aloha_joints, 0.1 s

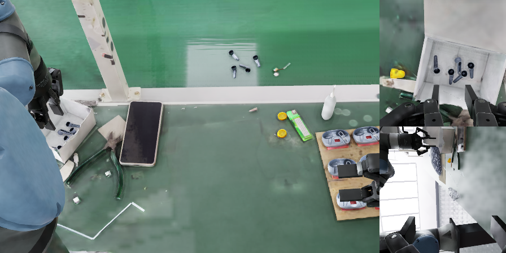R joints -89 -113 -146 0 168 11, 347 -169 151, 2 98 -20, -1 -20 -98, 87. L joints -67 -103 -113 -55 90 -52, 522 382 99, -1 0 -100, 96 -26 -1, 33. Camera -1 2 879, 54 10 -84, 5 -100 -9
[-1.164, -1.791, -1.969, -0.959, 1.572, -0.914, 0.38, -1.550, -1.968, -2.544, 0.004, 2.931, 0.193, 1.00]

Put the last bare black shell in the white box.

[-1.161, -1.766, -1.967, -0.986, 1.573, -0.911, 0.85, -1.550, -1.968, -2.544, 0.004, 2.931, 0.193, 1.00]
